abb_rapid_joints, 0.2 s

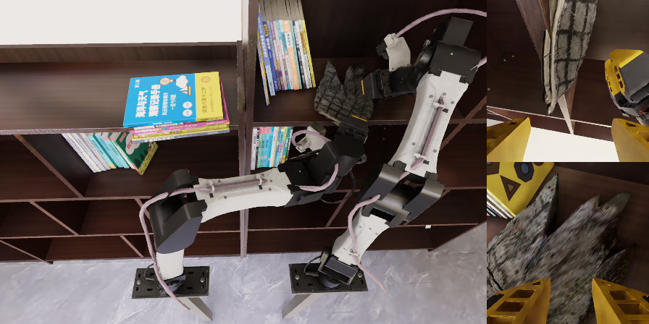R joints -28 101 127 -80 -32 -35, 390 -327 72, 69 25 -68, 32 -95 -2, 32. L joints -71 103 85 6 -35 -100, 264 -257 23, 80 -57 -17, 17 -6 98, 63. Camera -166 19 549, 56 -1 -83, -3 -100 0
T_ROB_R: MoveAbsJ [-28.0,101.5,127.2,-79.8,-32.2,-35.2], vmax, fine, tool0;
T_ROB_R: g_MoveTo 32.3;
T_ROB_L: MoveAbsJ [-71.4,102.9,85.1,5.6,-34.6,-100.3], vmax, fine, tool0;
T_ROB_L: g_MoveTo 62.9;

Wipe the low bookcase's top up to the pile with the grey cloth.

T_ROB_R: MoveAbsJ [-26.1,103.6,130.2,-80.0,-31.3,-33.7], vmax, fine, tool0;
T_ROB_R: g_MoveTo 29.8;
T_ROB_L: MoveAbsJ [-71.7,102.7,82.8,7.1,-35.2,-98.7], vmax, fine, tool0;
T_ROB_L: g_MoveTo 63.1;
